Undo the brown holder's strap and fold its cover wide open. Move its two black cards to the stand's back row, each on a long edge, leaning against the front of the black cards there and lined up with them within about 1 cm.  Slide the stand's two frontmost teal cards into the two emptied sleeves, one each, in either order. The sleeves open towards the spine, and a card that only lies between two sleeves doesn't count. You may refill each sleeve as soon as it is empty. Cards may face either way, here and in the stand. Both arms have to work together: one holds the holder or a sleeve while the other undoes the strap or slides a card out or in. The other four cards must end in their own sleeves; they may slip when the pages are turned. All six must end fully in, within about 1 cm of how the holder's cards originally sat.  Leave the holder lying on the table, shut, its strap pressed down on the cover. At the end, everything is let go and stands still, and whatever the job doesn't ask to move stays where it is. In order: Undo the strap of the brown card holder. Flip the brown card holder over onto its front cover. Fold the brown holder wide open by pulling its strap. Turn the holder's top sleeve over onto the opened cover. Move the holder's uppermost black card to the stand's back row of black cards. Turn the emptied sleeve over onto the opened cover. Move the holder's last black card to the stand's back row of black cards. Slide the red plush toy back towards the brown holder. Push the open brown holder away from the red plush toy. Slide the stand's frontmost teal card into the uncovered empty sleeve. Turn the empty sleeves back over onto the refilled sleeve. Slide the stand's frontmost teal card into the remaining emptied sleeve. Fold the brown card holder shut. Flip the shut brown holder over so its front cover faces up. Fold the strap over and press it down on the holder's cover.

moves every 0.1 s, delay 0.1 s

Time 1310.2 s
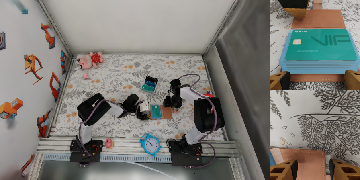C561 R554738344483599500598517496040 L523738334585552504505499400066

R495500500
R495500500
R495500500
R495500500
R495500500
R495500500
R496500500
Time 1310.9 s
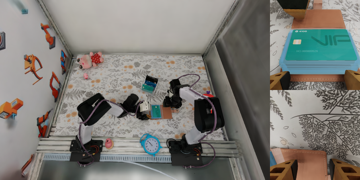C561 R554739344483599500598517496040 L523738334585552504505499400066

R497500500
R497500500
R497500500
R497500500
R497500500
R497500500
R497500500
R497500500
R497500500
R497500500
R496500500
R494500500
R494500500
R495500500
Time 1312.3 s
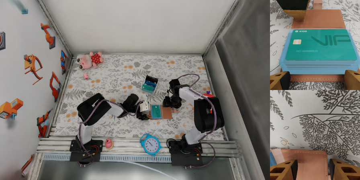C561 R554739344484599500599516496040 L523738334585552504505499400066

R495500500
R494500500
R494500500
R495500500
R495500500
R494500500
R494500500
R495500500
R495500500
R495500500
R495500500
R494499500
R494498500
R494498500
R494498500
R494498500
R494499500
R494499500
R494498500
R494498500
R494498500
R494499500
R494499501
R494499500
R494498500
R494498500
R494498500
R494499500
R494499500
R494499500
R494499500
R494498500
R494497500
R494497500
R494496501
R494495500
R494494500
R494492500
R494491500
R494489501
R494487501
R494488501
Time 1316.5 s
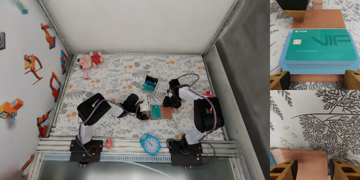C561 R554738344485599499599515495040 L523738334585552504505499400066

R494489501
R494490501500499503500
R494490501501499503500
R494490501501499503500
R494491501501499503500
